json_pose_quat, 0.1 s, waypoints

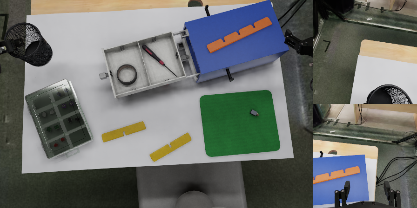R 467 -229 198, 82 11 -55, 13 -99 0, 69. L 481 492 190, 52 1 -86, 15 -99 7, 5. Camera 204 146 816, 17 -1 -98, -6 -100 0
{"right": {"position": [0.467, -0.229, 0.198], "rotation": [0.031, -0.880, -0.057, -0.471], "gripper": 0.069}, "left": {"position": [0.481, 0.492, 0.190], "rotation": [0.016, 0.960, 0.081, 0.269], "gripper": 0.005}}

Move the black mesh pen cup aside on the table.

{"left": {"position": [0.567, 0.503, 0.132], "rotation": [0.043, 0.961, 0.016, 0.273], "gripper": 0.000}}
